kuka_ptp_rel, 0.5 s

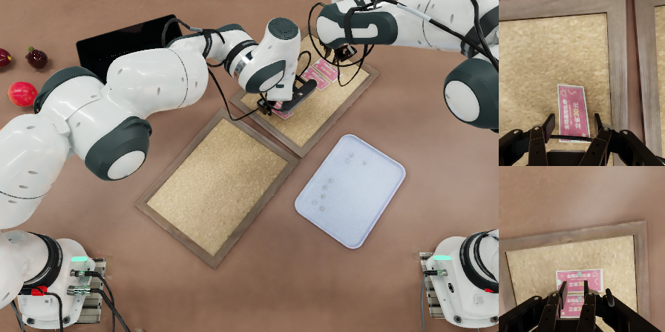R joints 32 41 -9 -94 8 135 69, 619 -232 58, 0 0 -100, -74 -67 0, 29. L joints -51 58 0 -70 0 128 85, 476 -57 12, -1 -1 -100, -69 73 0, 63. Camera -91 12 1038, 34 1 -94, 0 -100 -1

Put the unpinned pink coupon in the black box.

R: PTP_REL {A1 -0.01, A2 0.00, A3 0.00, A4 0.00, A5 0.00, A6 0.00, A7 -0.08}
R: GRIP(28.8)
L: PTP_REL {A1 0.03, A2 0.05, A3 -0.05, A4 0.37, A5 0.02, A6 -0.45, A7 -0.04}
L: GRIP(4.3)
